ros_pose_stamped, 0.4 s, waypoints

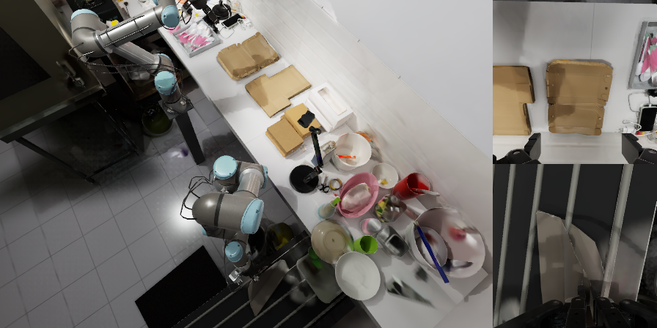R -158 -796 58, 6 -49 -87, -17 85 -49, 9. L 368 366 550, 44 0 -90, -1 100 -1, 88. Camera -171 -739 1518, 21 31 -93, 83 -56 0
right_pose: {position: {x: -0.1582, y: -0.7961, z: 0.0579}, orientation: {x: -0.089, y: 0.963, z: -0.256, w: 0.005}}
right_gripper: {position: 0.0087}
left_pose: {position: {x: 0.3685, y: 0.3659, z: 0.5497}, orientation: {x: -0.004, y: 0.974, z: -0.002, w: 0.228}}
left_gripper: {position: 0.0876}

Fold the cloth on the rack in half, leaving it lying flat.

right_pose: {position: {x: -0.1583, y: -0.7871, z: 0.0416}, orientation: {x: -0.084, y: 0.962, z: -0.261, w: 0.012}}
right_gripper: {position: 0.0000}
